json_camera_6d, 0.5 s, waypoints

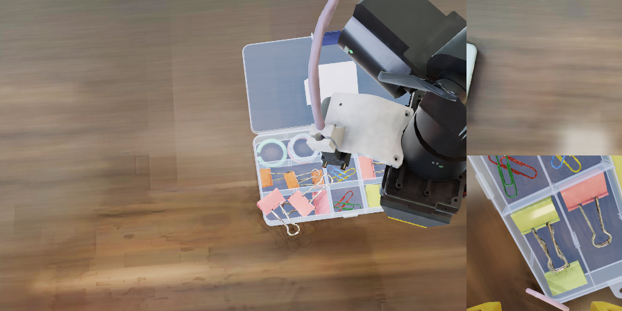R 165 22 671, 1 34 94, 28 -90 32, 37. L -338 -70 458, 1 -13 99, 100 -8 -2, 94. Camera 707, -4 -37 -93
{"right": {"position": [0.165, 0.022, 0.671], "rotation": [-0.960, -0.261, 0.105, 0.281, -0.905, 0.320], "gripper": 0.037}, "left": {"position": [-0.338, -0.070, 0.458], "rotation": [-0.081, -0.989, -0.125, 0.997, -0.079, -0.021], "gripper": 0.094}}

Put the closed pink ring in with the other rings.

{"right": {"position": [0.197, 0.028, 0.661], "rotation": [-0.672, -0.721, 0.171, 0.736, -0.622, 0.267], "gripper": 0.038}, "left": {"position": [-0.338, -0.070, 0.458], "rotation": [-0.082, -0.989, -0.126, 0.997, -0.080, -0.021], "gripper": 0.094}}
